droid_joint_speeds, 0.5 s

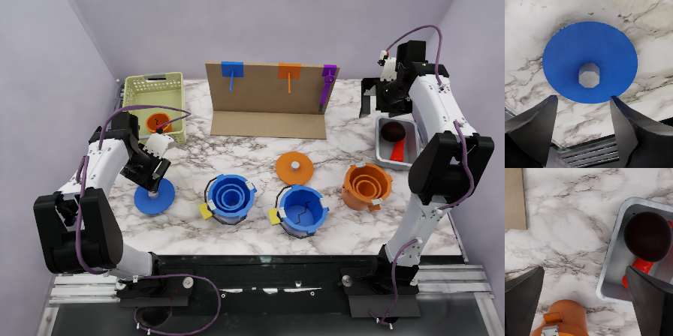R joints -7 115 107 -52 -4 -6, 470 -349 165, 49 1 -87, 1 -100 0, 88. L joints 8 87 59 -50 7 38, 272 348 90, 23 -8 -97, -51 -86 -5, 58. Camera -109 44 852, 49 -1 -87, -1 -100 0

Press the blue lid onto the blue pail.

[0.11, 0.00, 0.06, -0.06, 0.01, 0.01, 0.00, 0.00, 0.00, 0.00, 0.00, 0.00, 0.00, 0.34]
